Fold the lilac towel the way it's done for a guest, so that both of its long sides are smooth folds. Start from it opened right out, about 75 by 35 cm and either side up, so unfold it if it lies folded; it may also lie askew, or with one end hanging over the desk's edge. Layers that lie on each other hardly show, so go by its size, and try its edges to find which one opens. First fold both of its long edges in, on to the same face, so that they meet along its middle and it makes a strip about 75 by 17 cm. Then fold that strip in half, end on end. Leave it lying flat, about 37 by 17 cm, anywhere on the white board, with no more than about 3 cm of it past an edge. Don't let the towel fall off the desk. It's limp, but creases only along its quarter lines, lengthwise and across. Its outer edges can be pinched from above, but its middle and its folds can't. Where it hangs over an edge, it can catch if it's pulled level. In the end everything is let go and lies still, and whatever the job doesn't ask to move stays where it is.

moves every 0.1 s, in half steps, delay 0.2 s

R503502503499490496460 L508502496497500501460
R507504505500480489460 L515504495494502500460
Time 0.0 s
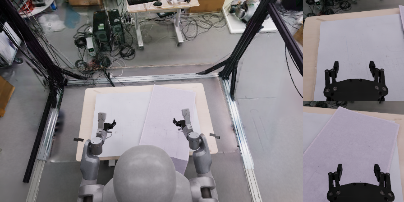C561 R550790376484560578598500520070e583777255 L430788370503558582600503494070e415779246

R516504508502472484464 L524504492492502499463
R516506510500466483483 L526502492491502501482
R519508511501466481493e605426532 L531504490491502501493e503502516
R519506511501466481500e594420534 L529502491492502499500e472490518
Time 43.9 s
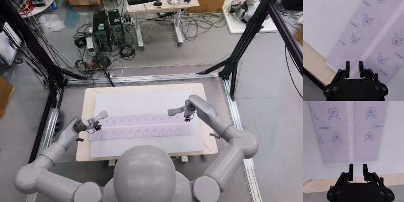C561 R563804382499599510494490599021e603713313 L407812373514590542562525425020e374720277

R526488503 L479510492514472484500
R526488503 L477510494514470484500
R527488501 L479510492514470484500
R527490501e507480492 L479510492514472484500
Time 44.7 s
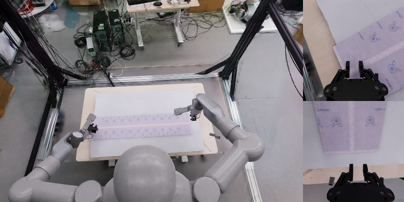C561 R573801383499599510494490599021e607709309 L397815373510573568592518466020e371723265

R527488501 L479510492514472486500
R516492502 L488508491507484492500
R515494501 L494508494505486491500e502512490
R515494499e501484496 L488504498509482488500e502514490
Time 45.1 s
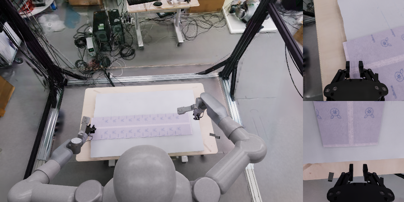C561 R578799383499599510494490599021e608708308 L393817371504566575598512485020e371724262

R519492501e501482496 L488508493509482488500
R511490504 L493508495504490495500
R507492505 L494504500506490496500
R510494502 L493500502509486493500
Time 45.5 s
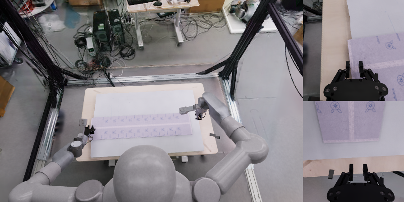C561 R581799383500600510494490599021e609706307 L391818371500562578600506495020e371726261

R515492501 L491504497508484490500
R511494500 L494504498505488491500
R506496500 L498502499503496497500
Re498490499
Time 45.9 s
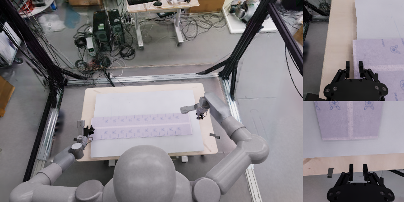C561 R582798384499599510494490599021e609706307 L389818371495558581600501505020e371727261

Re498490499
R499496502 L503498503
R495496502 L503498503
hold
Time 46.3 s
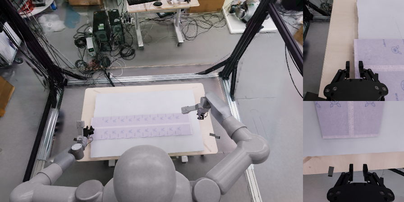C561 R584798383500600510494490599021e609705307 L388819370495558582600500506020e371727261

hold
hold
hold
hold
L503506499
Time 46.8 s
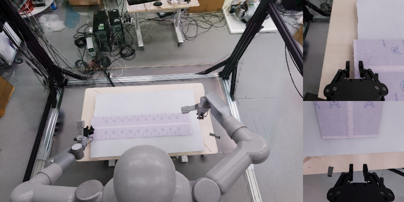C561 R583797384499599510494490599021e609705307 L389818371495557582600500506020e371728261

L505512498
L503516497
L504518495
L504518495
L504516495
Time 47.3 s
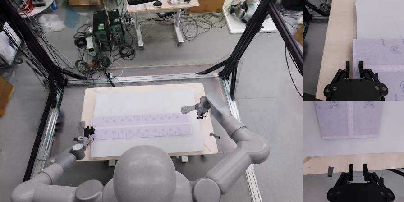C561 R583797384499599510494490599021e609705307 L389820371495557582600500506020e372729262

L501510496
L501506498
L501504498
L499504497
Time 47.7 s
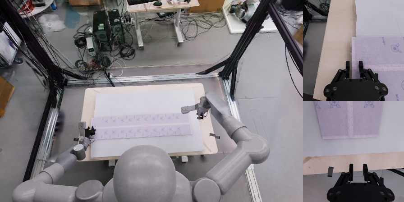C561 R583797384499599510494490599021e609705307 L390822371495557582600500506020e372730263

L499504496
L499504496
L501502498
L499502497
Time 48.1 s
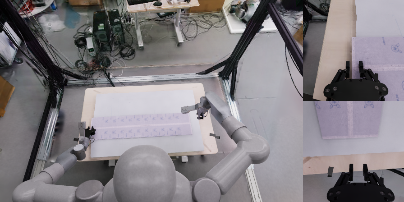C561 R583797384499599510494490599021e609705307 L390822371495557582600500506020e372730263

hold
hold
hold
hold
